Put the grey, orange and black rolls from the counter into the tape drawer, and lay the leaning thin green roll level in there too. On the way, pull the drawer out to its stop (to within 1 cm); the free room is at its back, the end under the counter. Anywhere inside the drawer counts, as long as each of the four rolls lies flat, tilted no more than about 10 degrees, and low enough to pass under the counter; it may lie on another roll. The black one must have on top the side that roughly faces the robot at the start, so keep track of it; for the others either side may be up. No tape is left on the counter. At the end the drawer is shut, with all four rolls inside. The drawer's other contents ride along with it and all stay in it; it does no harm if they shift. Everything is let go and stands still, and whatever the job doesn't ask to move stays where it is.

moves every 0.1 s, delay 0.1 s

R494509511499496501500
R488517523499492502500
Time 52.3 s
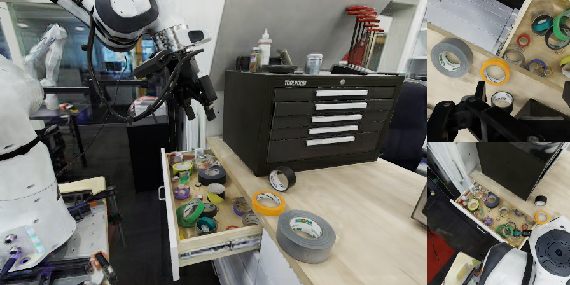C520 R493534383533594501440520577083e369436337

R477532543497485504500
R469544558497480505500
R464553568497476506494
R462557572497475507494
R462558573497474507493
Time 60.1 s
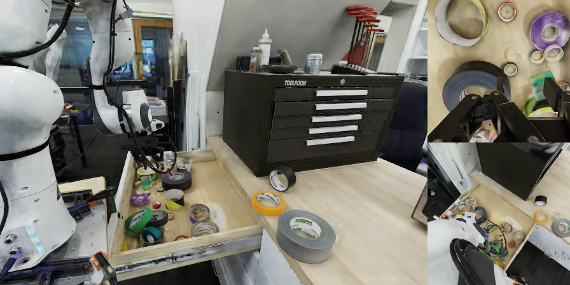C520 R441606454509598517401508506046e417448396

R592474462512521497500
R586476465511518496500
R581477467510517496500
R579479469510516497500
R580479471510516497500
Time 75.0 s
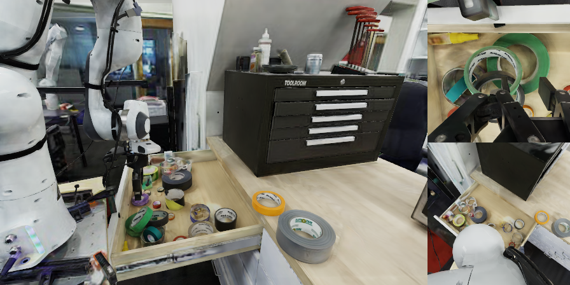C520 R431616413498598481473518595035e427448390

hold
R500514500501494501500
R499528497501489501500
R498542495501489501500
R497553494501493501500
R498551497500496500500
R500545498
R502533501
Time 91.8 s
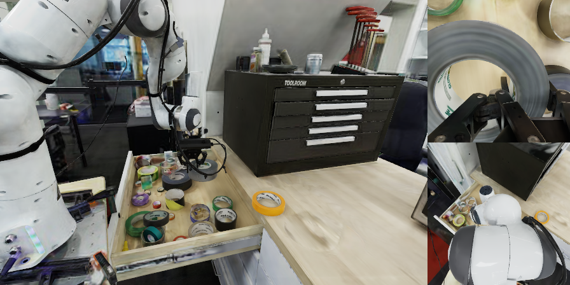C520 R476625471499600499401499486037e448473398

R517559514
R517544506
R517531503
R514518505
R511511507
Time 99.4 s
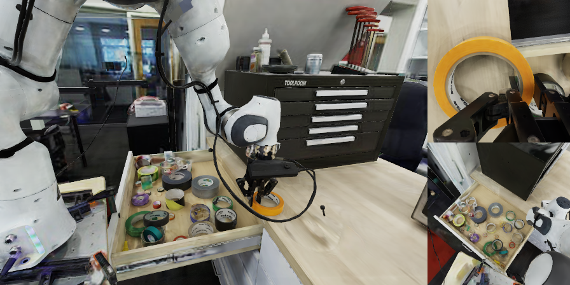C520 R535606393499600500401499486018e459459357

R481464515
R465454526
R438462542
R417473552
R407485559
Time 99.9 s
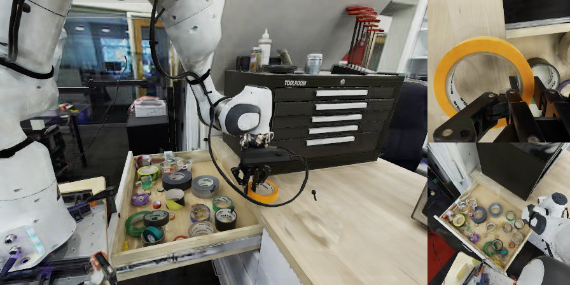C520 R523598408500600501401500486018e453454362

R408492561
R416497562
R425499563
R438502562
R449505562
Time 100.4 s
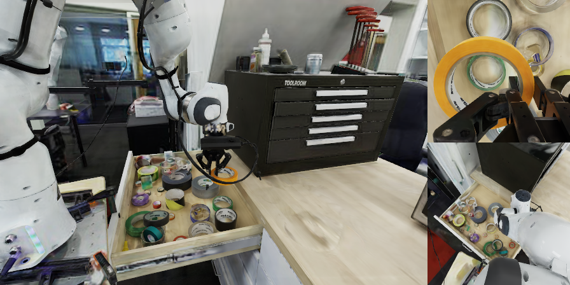C520 R495600433499600500401499486018e445451373

R461510564
R470516566
R481524569
R488530570
R495540562
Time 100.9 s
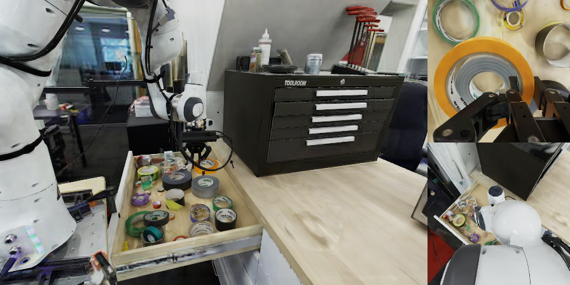C520 R480606459500600502401500486018e444458387

R499548553
R503552532
R506552516
R508543504
R509533500
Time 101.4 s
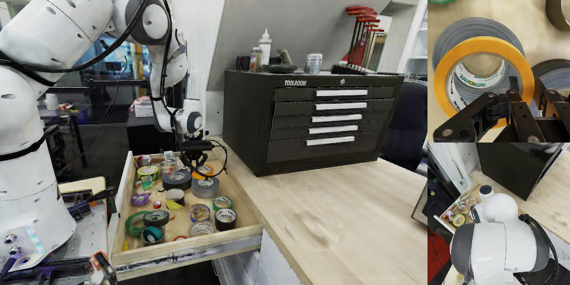C520 R478624471499600500401499486018e448472399

R509522500
R507515500
R505509501
R503506502
R502501502
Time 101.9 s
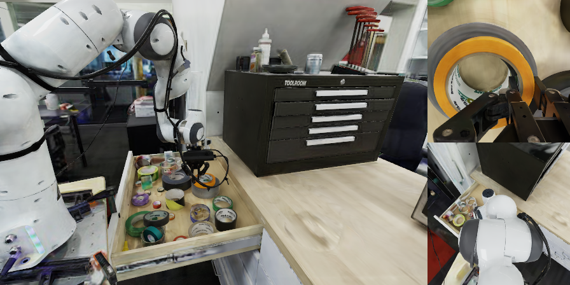C520 R480632470499600500401499486018e450479402

R502500502
R502500502
R502500502
R502500502
R502500501
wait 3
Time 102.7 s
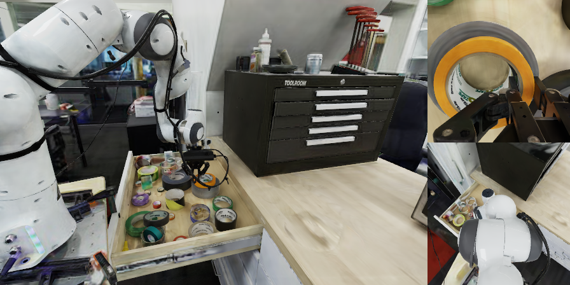C520 R480632471500600500401500487018e450479402

hold
hold
R499499500500500500520
R498499500500500500520
R498498500500500500520
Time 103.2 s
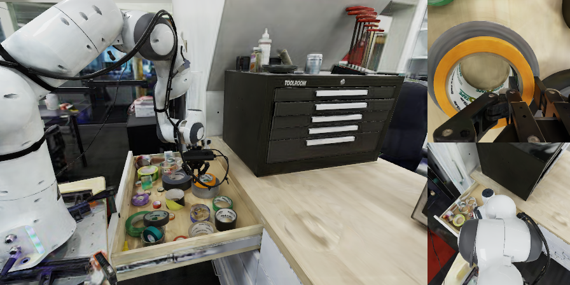C520 R480632471500600500401500487030e450479402

R498497499500500500512
R497481499
R496467499
R483447497500504500500
R468431493499508501500
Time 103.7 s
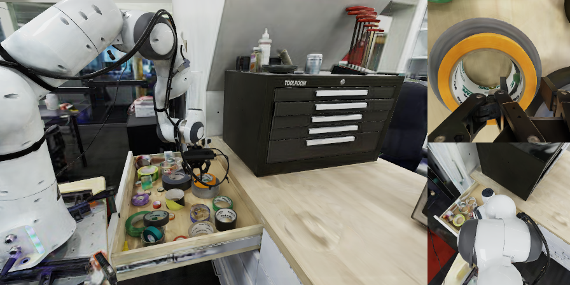C520 R481629473501600502401502488038e448476402

R436438485498523502494
R410451477497536503494
R390467472496544504490
R383477470497546503495
R386481470498546502491
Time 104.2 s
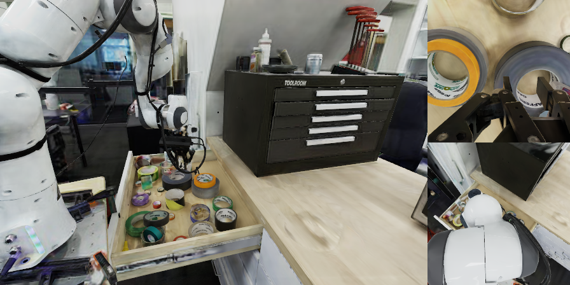C520 R453616473500600502404500527027e434463402

R392481469498546501495
R402480470499545501491
R410480472499543500495
R416480473499541500491
R419481474499540501495
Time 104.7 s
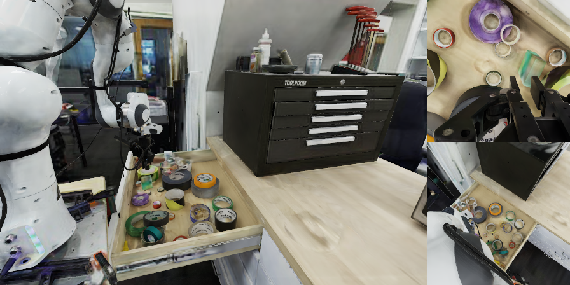C520 R415614468500600501432500574015e411455405

R421485475499540501491
R423489476499540501495
R435504477499536501490
R446518479498531501494
R474538483498516501495
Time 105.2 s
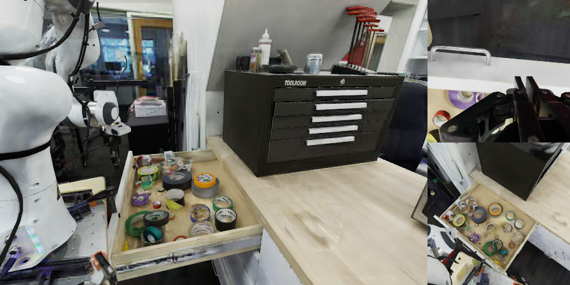C520 R385613464500600502472498596000e394454406

R497555487498502500500
R513551491498497500500
R518541495498497500500
R512520498498497501500
R506502499
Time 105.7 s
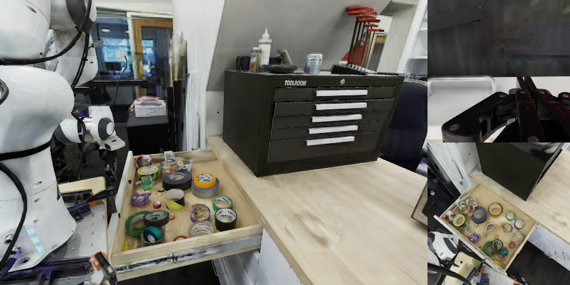C520 R386629461501600501475499597000e390462413

R501493498
R499491496
R498492493
R498492491498498501500
R498493491498498501500
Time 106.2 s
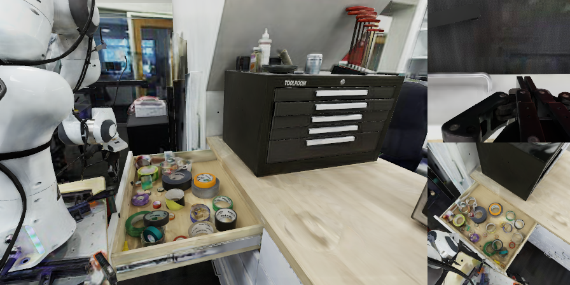C520 R387629463501600502475498597000e390464415

R498493491498498501500
R498493490
R498493490
R499494491
R500496494
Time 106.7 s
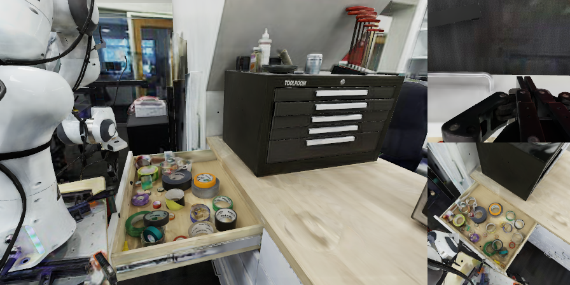C520 R386627461501600501473499596000e391463414

R500498497
hold
hold
R500502501
R500502501
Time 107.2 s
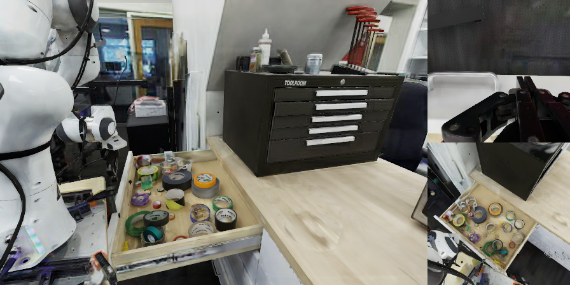C520 R386627460500600500473500596000e391462413

R500502501
R500502501
R500502501
R500502501
R500502501
R500502501
R500502501
R500502501
R500502501
R500502501
R510502504500500499500
R520502508501500497500
R532501511501500495500
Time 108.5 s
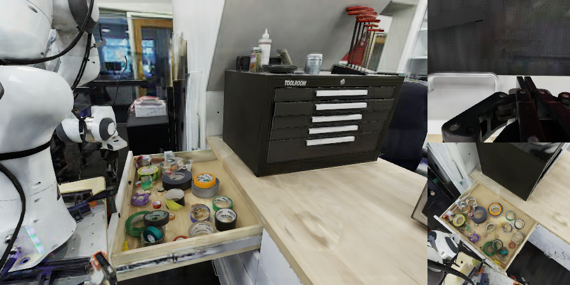C520 R389627461501600500473500596000e391462413

R540501512502500493500
R554501516502500491500
R566502519503500488500
R590502525504500485500
R608503530505499482500
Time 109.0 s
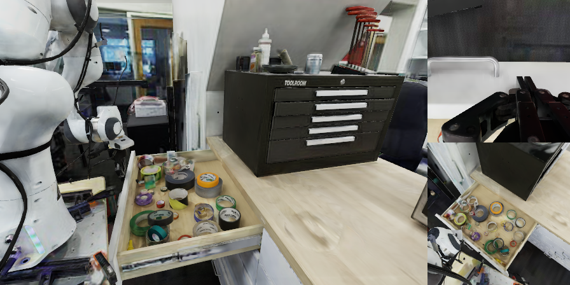C520 R400627464508600502474501597000e391464414

R619503533506499481500
R623503535506499480500
R618503533506499481500
R610503531506498482500
R600503529505497483500
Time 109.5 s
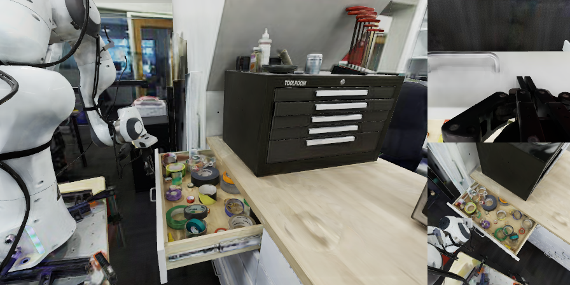C520 R436627474527596506476501597000e391471419

R591504529505497484500
R585504529505496484500
R582504530505496485500
R583504530505496485500
R586504531505496485500
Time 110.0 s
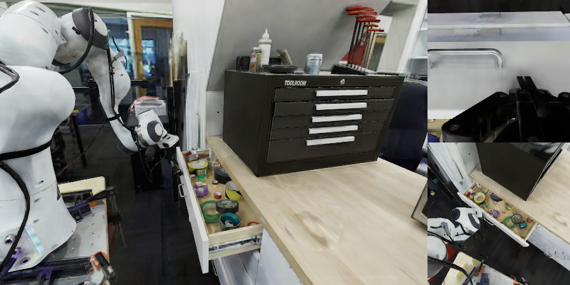C520 R468628482544589509477502597000e394484425

R587503531505496486500
R588502531505496487500
R581502529504496492500
R573501527503496496500
R561501523502496498500
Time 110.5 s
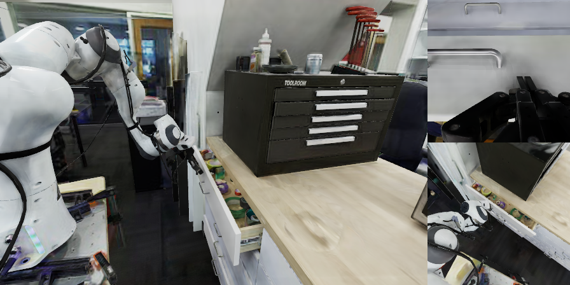C520 R491629488552584512477501597000e402495428

R550500520501496499500
R538501517500497499500
R529501515
R522502514
R518502513499497500500
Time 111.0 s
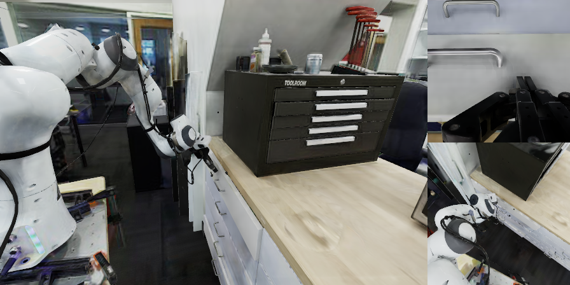C520 R507629492553584513476500597000e414499428

R515502511499497500500
R515501510500497500500
R513500508500497499500
R513499507500497499500
R513498506500497498500
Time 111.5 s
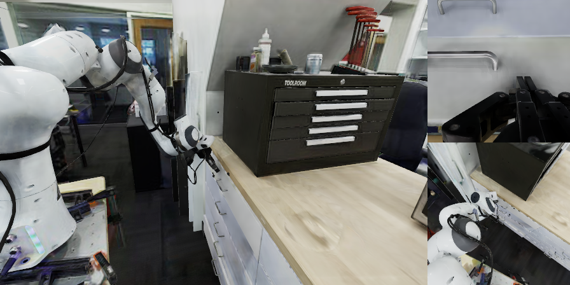C520 R508630494551585513476499597000e417501427

R514497505500497498500
R514497505500497498500
R514497505500498498500
R514497505500498498500
R514497505500498498500
R514497505500498498500
R514497505500498498500
R494490500500498498514
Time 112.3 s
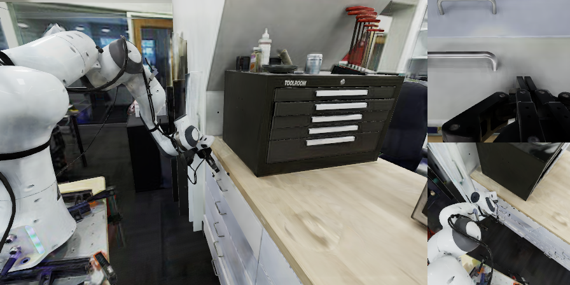C520 R508630494551585513476500597001e414499428

R474484494500498498500
R444465486500498498522
R416447478501498498513
R416438475501499499540
R425435473501500501539
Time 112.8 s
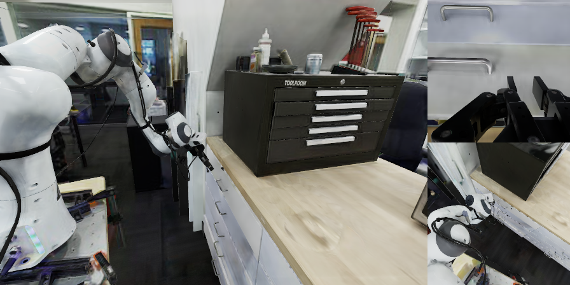C520 R490620493554583514472501596028e403492427

R454452475501501502540
R479471478501502502540
R500489483501502502540
R510500489501501501533
R509502494501500501525
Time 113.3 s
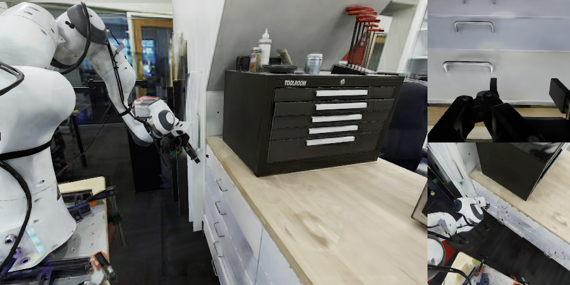C520 R483612488553584513474501597072e393481424

R505501499501499501515
R500500502501498501507
R498499504
R497499505
R497499505
R498498505
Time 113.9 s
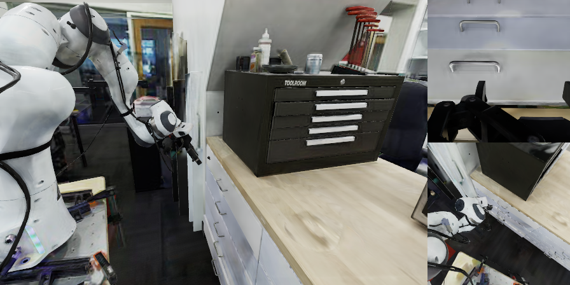C520 R484613487553584513474501597083e394481424

R499498504
R500498502
hold
hold
R499498499
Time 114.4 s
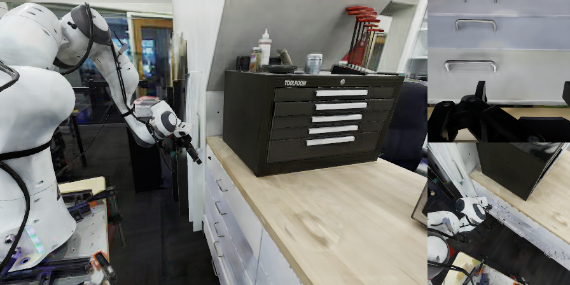C520 R484613488552584514473500596083e395481424

R498498500
R498499499
R499500498
R499500497
R500500497
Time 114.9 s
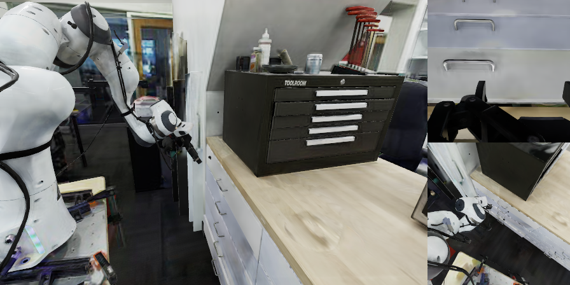C520 R484612488552584515473500596083e395480424

R500500497
R499500497
R499500498
hold
hold
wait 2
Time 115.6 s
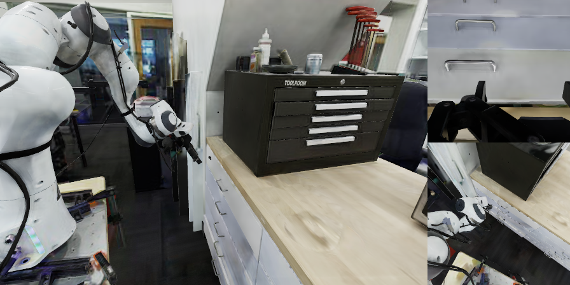C520 R484612488552584515473500596083e395480424

hold
hold
hold
hold
hold
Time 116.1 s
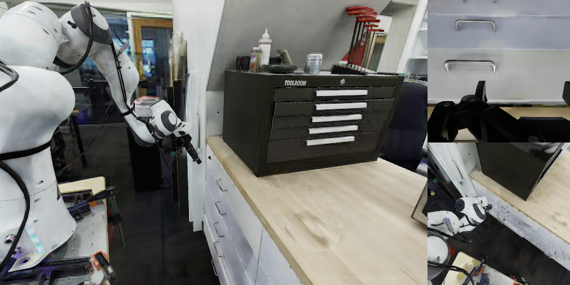C520 R484612488552584515473500596083e395480424

hold
hold
hold
hold
hold
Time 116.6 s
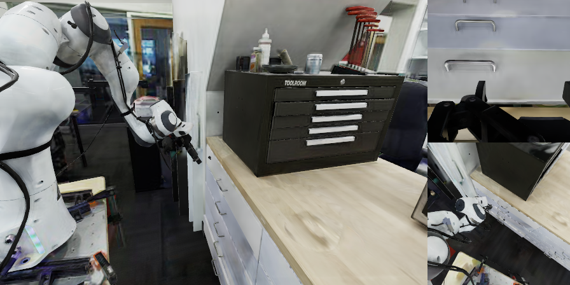C520 R484612488552584515473500596083e395480424

done
